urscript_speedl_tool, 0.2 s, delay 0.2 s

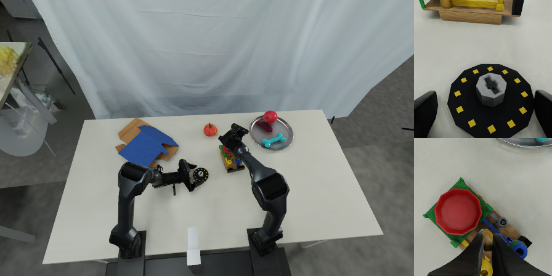R 165 904 546, 25 90 35, 82 0 -58, 8. L -20 1042 470, 81 47 34, 39 -1 -92, 90. Camera 1054, 2 83 56, 100 -3 0

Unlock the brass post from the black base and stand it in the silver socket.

speedl(in_tool([-0.003, -0.001, 0.011, -0.02, -0.03, -0.01]), a=5) # right
rq_move(255) # right
speedl(in_tool([0.000, 0.000, 0.000, 0.00, 0.00, 0.00]), a=5) # left
rq_move(25) # left
